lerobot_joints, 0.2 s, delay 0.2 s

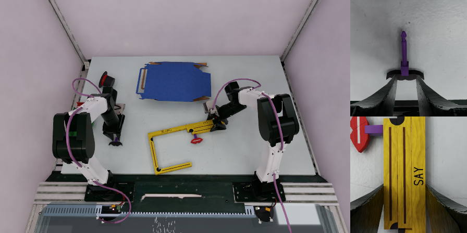R joints 12 114 70 -47 -52 -90, 310 -129 20, -18 76 -62, 98 21 -2, 55. L joints 0 97 58 -51 0 4, 245 312 28, -2 0 -100, -7 -100 0, 27. Camera -163 11 941, 49 3 -87, 0 -100 -3
{"right_j1.pos": 11.8, "right_j2.pos": 114.1, "right_j3.pos": 69.6, "right_j4.pos": -46.6, "right_j5.pos": -51.8, "right_j6.pos": -90.4, "right_grip.pos": 66, "left_j1.pos": 0.0, "left_j2.pos": 97.5, "left_j3.pos": 58.4, "left_j4.pos": -51.3, "left_j5.pos": -0.1, "left_j6.pos": 4.3, "left_grip.pos": 33}

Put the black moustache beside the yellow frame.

{"right_j1.pos": 11.8, "right_j2.pos": 114.1, "right_j3.pos": 69.6, "right_j4.pos": -46.6, "right_j5.pos": -51.8, "right_j6.pos": -90.4, "right_grip.pos": 17, "left_j1.pos": 0.2, "left_j2.pos": 98.3, "left_j3.pos": 58.0, "left_j4.pos": -49.9, "left_j5.pos": -0.1, "left_j6.pos": 4.5, "left_grip.pos": 33}
